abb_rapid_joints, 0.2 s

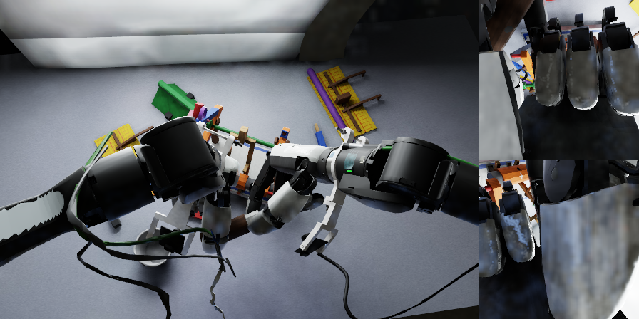R joints -13 -61 47 -17 -37 23, 318 11 166, -42 84 -36, -72 -7 69, 21, tips 23 96 79, 27 53 85, 23 74 8, 40 72 -2, 58 70 -13. L joints 4 -74 52 18 73 5, 297 71 149, -62 -38 -69, 73 3 -68, 26, tips 35 -97 69, 36 -49 77, 15 -76 6, 30 -74 -6, 46 -72 -18. Camera 166 40 744, 40 -2 -92, -6 -100 0
T_ROB_R: MoveAbsJ [-13.1,-61.5,46.9,-17.3,-36.5,23.1], vmax, fine, tool0;
T_ROB_R: g_MoveTo 20.6;
T_ROB_R: Set_thumb [23.0,96.2,79.4];
T_ROB_R: Set_index [26.9,52.7,85.4];
T_ROB_R: Set_middle [23.1,74.4,8.0];
T_ROB_R: Set_ring [40.5,72.0,-2.3];
T_ROB_R: Set_little [57.7,69.6,-13.0];
T_ROB_L: MoveAbsJ [4.2,-73.8,52.4,18.4,73.3,4.9], vmax, fine, tool0;
T_ROB_L: g_MoveTo 26.2;
T_ROB_L: Set_thumb [34.5,-97.3,69.2];
T_ROB_L: Set_index [36.1,-49.2,76.7];
T_ROB_L: Set_middle [15.0,-75.9,5.8];
T_ROB_L: Set_ring [30.1,-74.2,-5.6];
T_ROB_L: Set_little [45.5,-72.4,-17.9];

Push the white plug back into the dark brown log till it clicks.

T_ROB_R: MoveAbsJ [-12.4,-60.4,47.3,-15.8,-36.8,21.1], vmax, fine, tool0;
T_ROB_R: g_MoveTo 0.0;
T_ROB_R: Set_thumb [23.0,96.3,79.4];
T_ROB_L: MoveAbsJ [4.2,-73.8,52.4,18.5,73.5,4.8], vmax, fine, tool0;
T_ROB_L: g_MoveTo 0.3;
T_ROB_L: Set_thumb [34.5,-97.4,69.2];
T_ROB_L: Set_index [36.1,-49.1,76.7];
T_ROB_L: Set_middle [14.9,-75.9,5.7];
